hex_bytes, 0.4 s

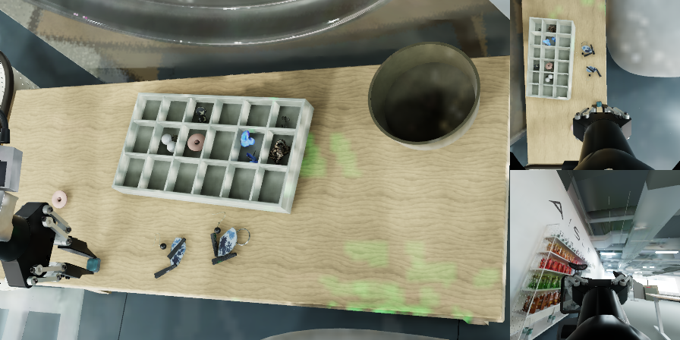R 663 8 -283, 89 -44 12, 8 -11 -99, 98. L -539 697 196, 0 100 0, -15 0 -99, 17. Camera 933, -39 85 34, 91 42 0

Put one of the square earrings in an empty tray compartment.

8008008008008008000007F88016757FD803801E2C
